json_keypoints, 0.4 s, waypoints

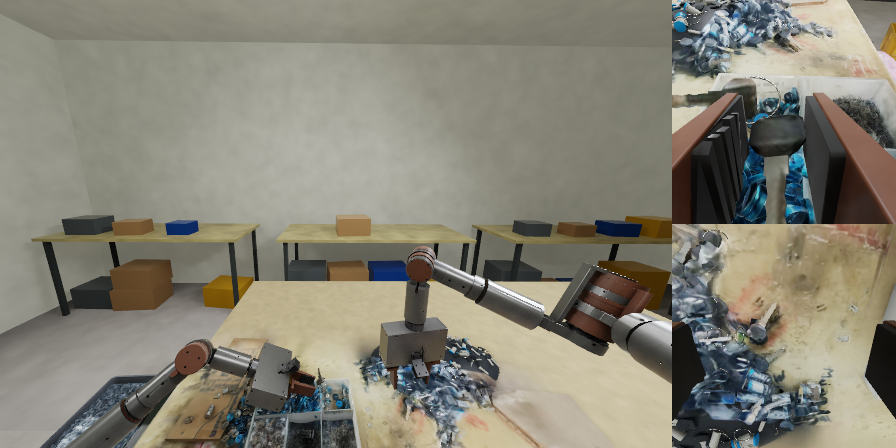R 590 -184 152, 1 0 -100, -17 98 0, 72. L 617 64 100, 8 -90 -42, -99 -10 3, 23. Base. Camera 126 -2 634, 98 0 -21, 0 -100 1
{"right": {"points": [589.3, -184.0, 272.3, 598.1, -229.0, 152.3, 582.2, -138.4, 152.4]}, "left": {"points": [607.3, 172.2, 150.4, 595.8, 61.5, 100.7, 638.5, 65.9, 99.4]}, "base": [0.0, 0.0, 0.000]}

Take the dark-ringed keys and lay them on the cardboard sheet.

{"right": {"points": [589.2, -186.0, 272.5, 598.0, -231.1, 152.4, 582.3, -140.5, 152.5]}, "left": {"points": [652.3, 265.0, 150.7, 648.5, 156.3, 96.8, 684.2, 162.0, 94.9]}}
